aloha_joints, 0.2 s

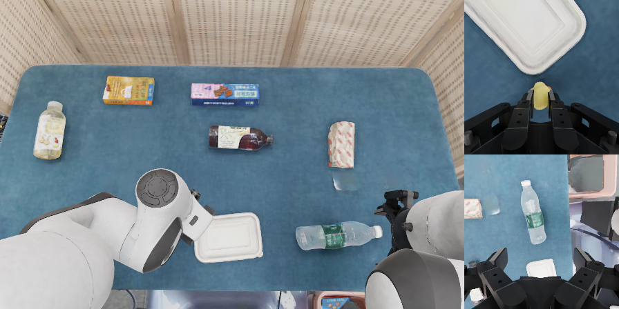R joints 0 -41 0 -153 1 112 44, 334 -247 326, 2 0 -100, -100 -1 -2, 85. L joints -10 4 -5 -160 2 165 58, 362 147 54, 0 0 -100, -87 49 0, 17. Camera 258 16 882, 34 3 -94, 13 -99 1
[-0.172, 0.078, -0.091, -2.797, 0.031, 2.875, 1.007, 0.20, -0.004, -0.723, 0.009, -2.664, 0.013, 1.963, 0.773, 1.00]

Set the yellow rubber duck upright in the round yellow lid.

[-0.105, -0.082, -0.049, -2.896, -0.010, 2.816, 1.155, 0.00, -0.004, -0.723, 0.009, -2.664, 0.013, 1.963, 0.773, 1.00]
